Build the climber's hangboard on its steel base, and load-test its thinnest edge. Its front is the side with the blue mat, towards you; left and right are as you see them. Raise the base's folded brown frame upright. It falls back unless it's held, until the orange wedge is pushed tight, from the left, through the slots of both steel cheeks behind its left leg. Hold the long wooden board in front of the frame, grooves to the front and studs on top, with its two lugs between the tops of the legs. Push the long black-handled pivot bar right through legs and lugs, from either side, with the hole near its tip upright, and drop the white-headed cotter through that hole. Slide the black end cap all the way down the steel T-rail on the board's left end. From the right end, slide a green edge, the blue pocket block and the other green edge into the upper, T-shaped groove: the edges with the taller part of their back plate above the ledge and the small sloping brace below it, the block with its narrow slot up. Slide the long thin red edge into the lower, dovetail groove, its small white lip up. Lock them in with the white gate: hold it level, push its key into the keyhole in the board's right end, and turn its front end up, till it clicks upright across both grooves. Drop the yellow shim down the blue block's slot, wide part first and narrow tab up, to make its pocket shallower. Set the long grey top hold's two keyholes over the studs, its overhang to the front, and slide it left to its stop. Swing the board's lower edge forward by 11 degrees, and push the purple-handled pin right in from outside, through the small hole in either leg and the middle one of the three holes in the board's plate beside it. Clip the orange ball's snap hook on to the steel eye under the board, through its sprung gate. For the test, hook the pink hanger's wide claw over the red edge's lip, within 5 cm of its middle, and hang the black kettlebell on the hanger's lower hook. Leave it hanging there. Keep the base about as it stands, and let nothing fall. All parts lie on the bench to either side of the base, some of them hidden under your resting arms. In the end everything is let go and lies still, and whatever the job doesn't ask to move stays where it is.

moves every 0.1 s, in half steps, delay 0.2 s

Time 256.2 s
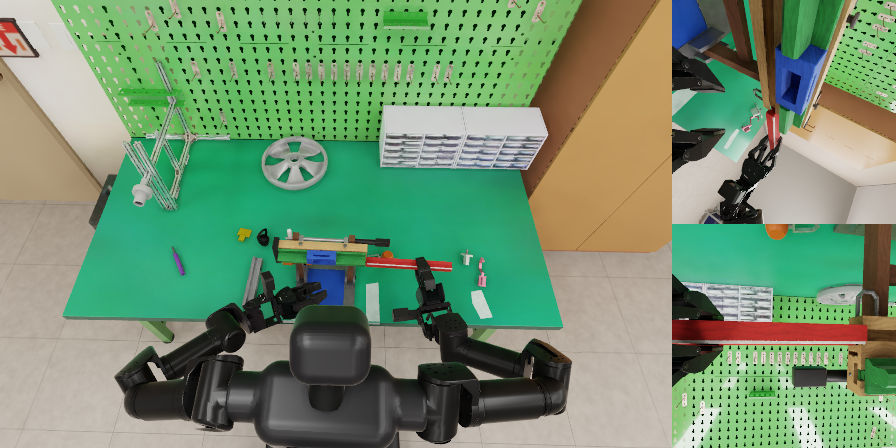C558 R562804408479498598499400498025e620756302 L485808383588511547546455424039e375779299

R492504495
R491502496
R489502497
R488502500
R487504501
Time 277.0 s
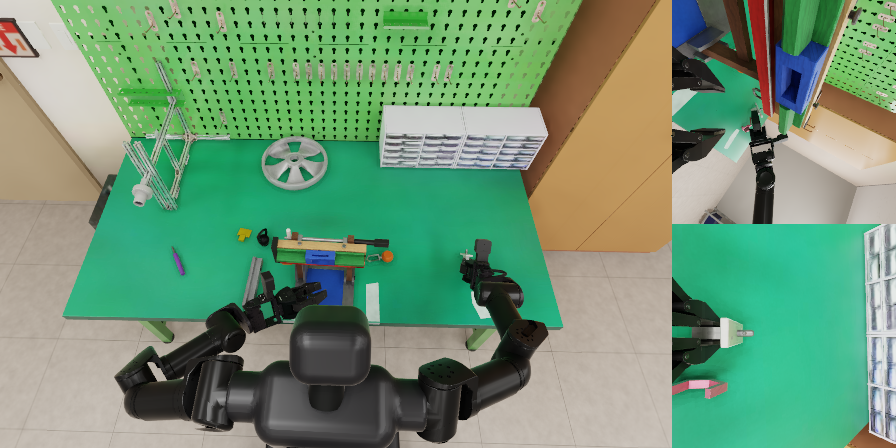C558 R617855435502569572600502494012e607768323 L485808383588511547546455424039e375779299

R499500498500500500489
R501482497
R502464496
R503438493
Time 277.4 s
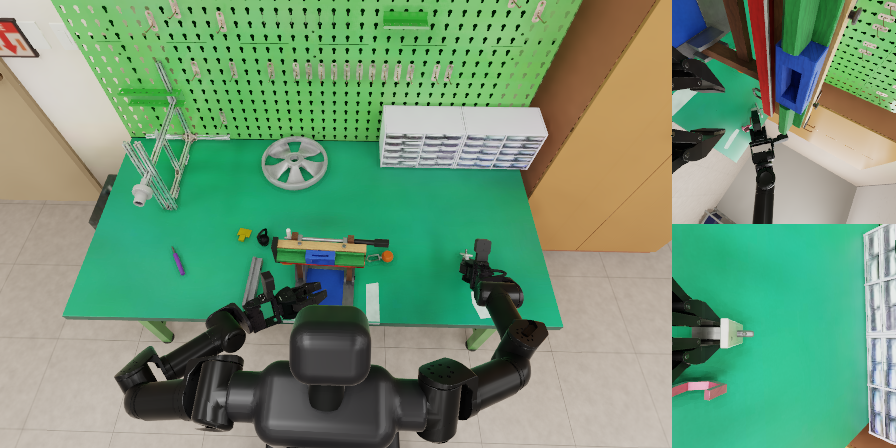C558 R617855435502570572600503495012e608767322 L485808383588511547546455424039e375779299

R504422491
R504446495
R504478500
hold
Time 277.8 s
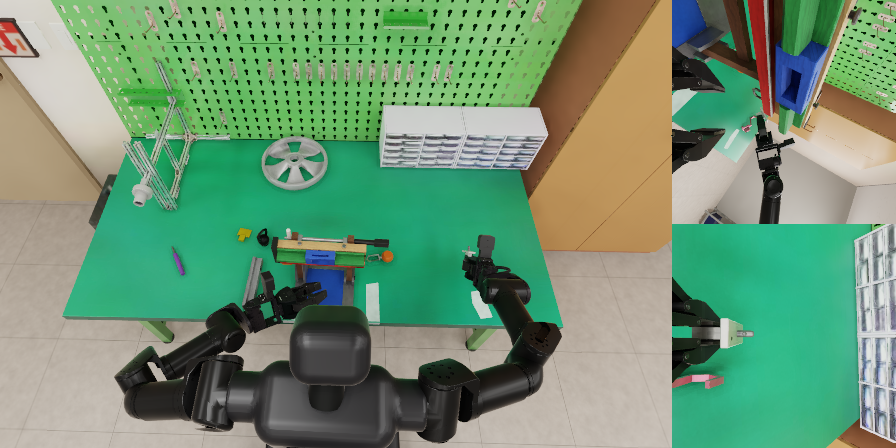C558 R618843433502569572600502494012e613762318 L485808383588511547546455424039e375779299

hold
hold
R476486491504496491490
R450470484509490480490
R435468479509486480490
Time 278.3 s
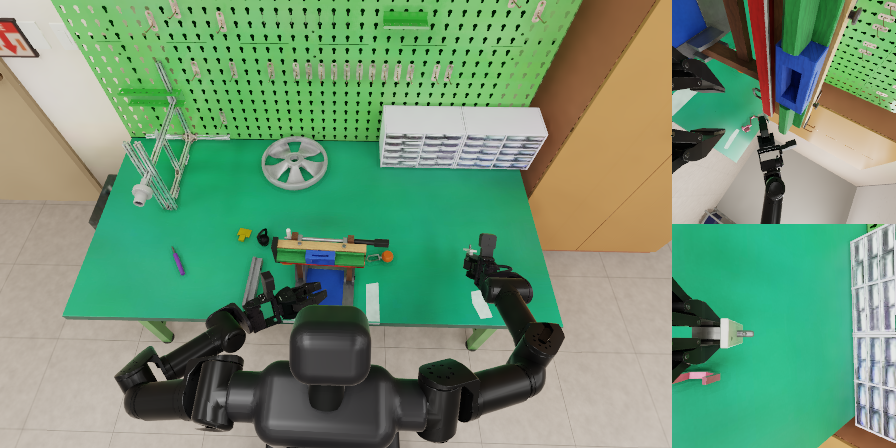C558 R617842433503569572600501495012e614760317 L485808383588511547546455424039e375779299

R438472475509488480490
R439470477511488479490
R437472478509488480490
R437470478509488480490
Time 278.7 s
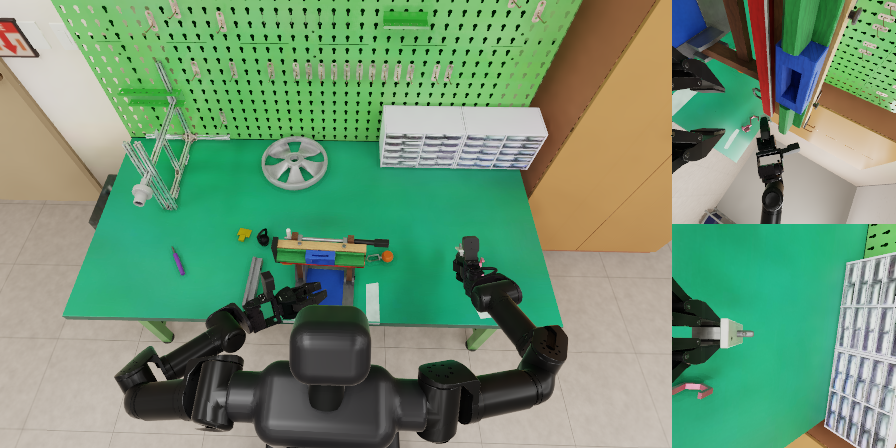C558 R606835430508562578599486501012e617758312 L485808383588511547546455424039e375779299

R435468479510488478490
R437472478509488480490
R435472479509486480490
R437468478510486478490
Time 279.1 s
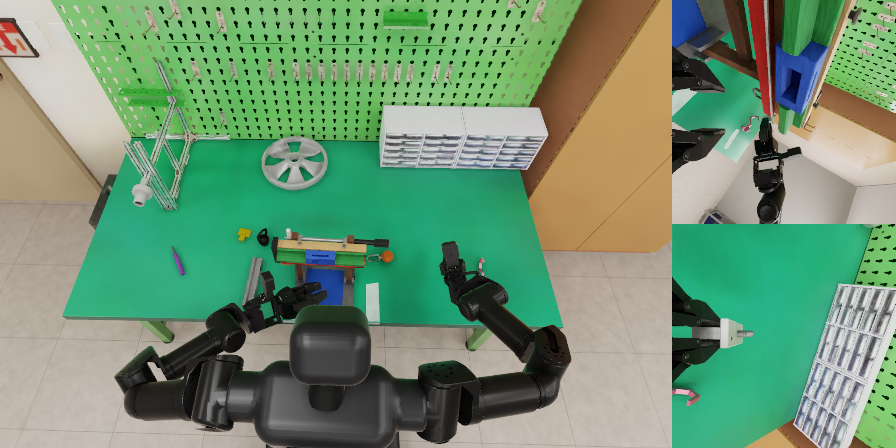C558 R593828426511555583595470507012e618756310 L485808383588511547546455424039e375779299

R444474481509488480490
R443470483511488479490
R437470482511488477490
R445476487508488483490
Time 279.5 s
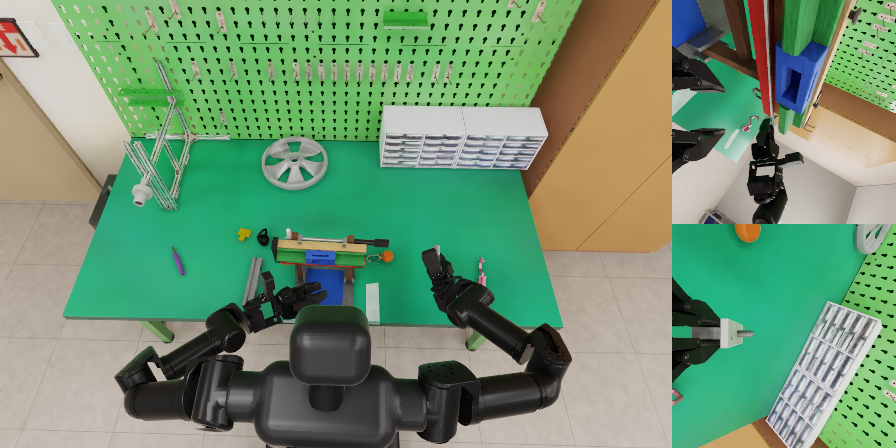C558 R582823422512547587588455513012e618756309 L485808383588511547546455424039e375779299

R445476487509488480490
R441470485512486474490
R445478487509488485490
R448478488510488482490e490520506
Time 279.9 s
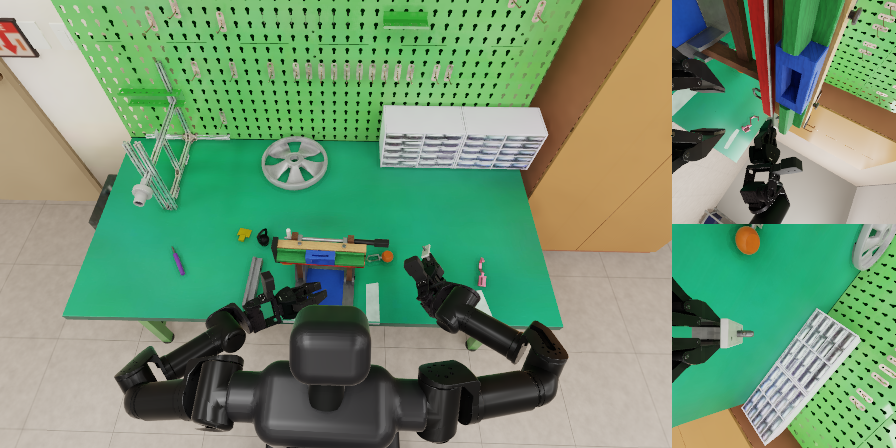C558 R570817418511538592577438516012e617758311 L485808383588511547546455424039e375779299

R444474485514486473490e486526511
R451486485508490486490
R454488486507490484490
R446478484514486473490
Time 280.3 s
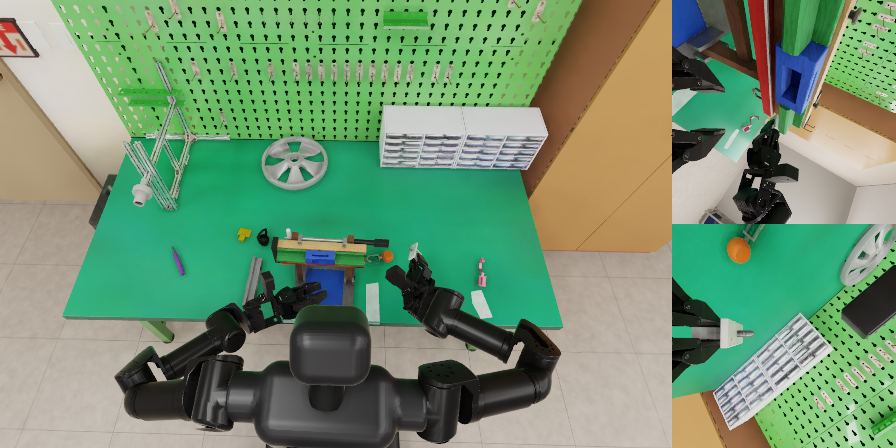C558 R562812416509530595567428516012e615761313 L485808383588511547546455424039e375779299

R425472481514482470490
R426474480514482470490
R428470483515482472490
R436476483512484474490
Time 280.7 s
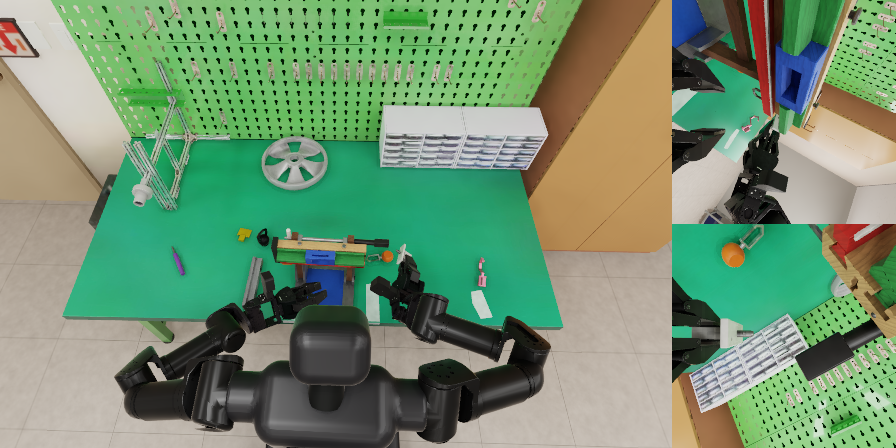C558 R550808413504519598547413515012e612764318 L485808383588511547546455424039e375779299

R453480489508488483490
R461482491509490485490
R467484492510490482490
R464486491508490486490
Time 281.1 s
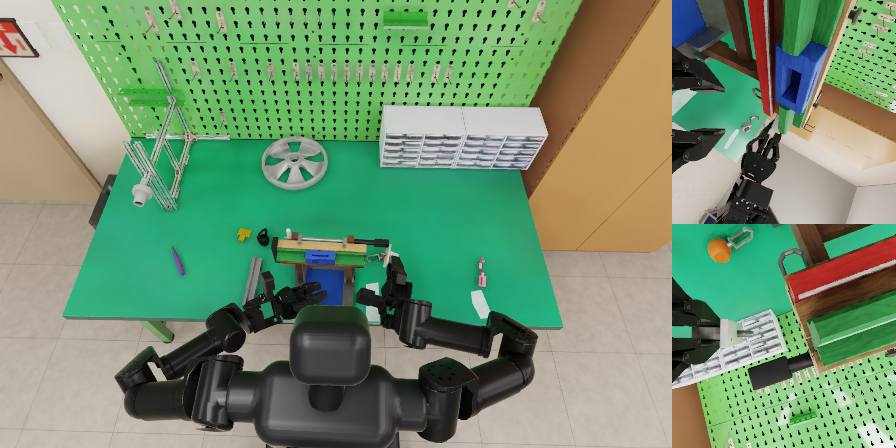C558 R541804410498512599534407512012e608767322 L485808383588511547546455424039e375779299

R471488494505492490490
R482492497503496493490
R483488499508492483490
R481482500514486473490
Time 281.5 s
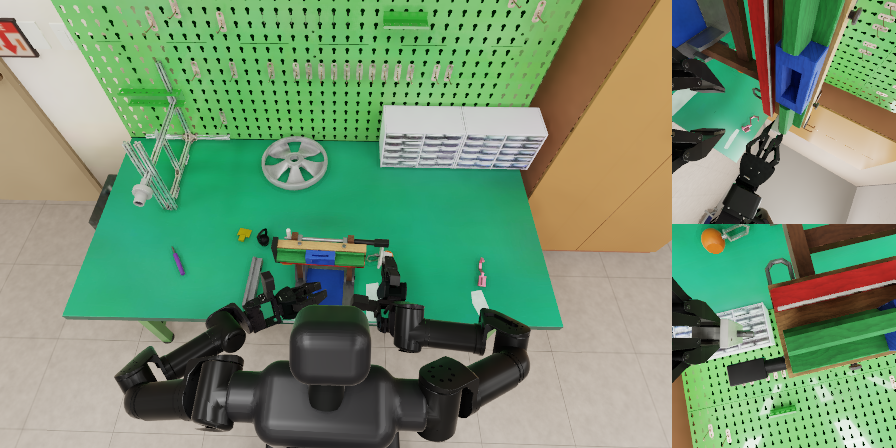C558 R536802409494508600524403509012e606767326 L485808383588511547546455424039e375779299

R482484502514482470490
R488482503516482469490
R496488505509490480490
R500496504503498493490
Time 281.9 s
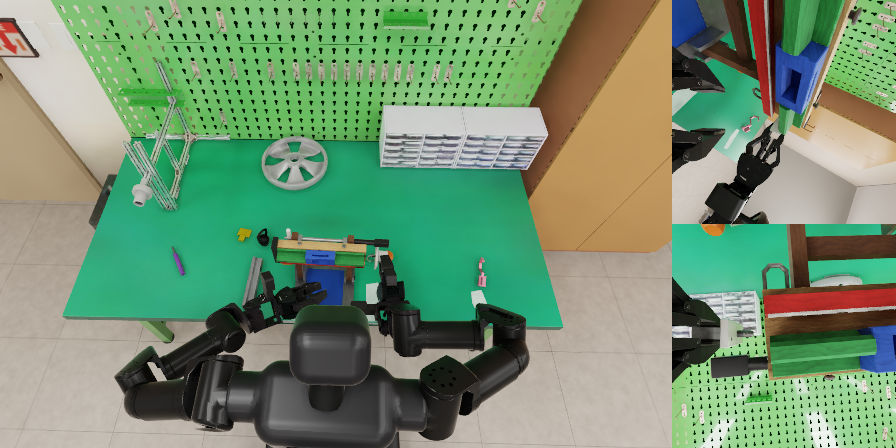C558 R533799408485501599506400501012e605763329 L485808383588511547546455424039e375779299

R499496503
hold
hold
hold
